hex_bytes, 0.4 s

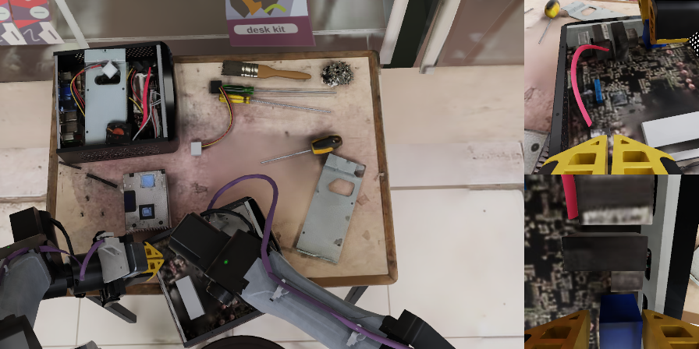R -7 993 127, 11 98 16, 90 -17 39, 28. L -164 986 141, 87 43 23, 26 -1 -97, 0. Camera 1052, 0 96 27, 100 0 0

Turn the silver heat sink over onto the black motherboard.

84183C5969248AD92D9C5A0B7026F9857686779DF1
